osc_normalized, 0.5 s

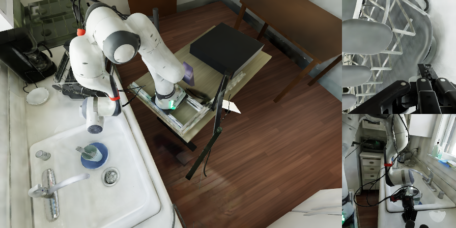R 313 -297 39, -40 -82 -41, -16 50 -85, 5. Camera 408 464 904, -34 -34 -87, -71 71 0

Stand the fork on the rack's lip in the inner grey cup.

[0.194, 0.269, 0.244, 0.234, 0.007, -0.114, 1.00]
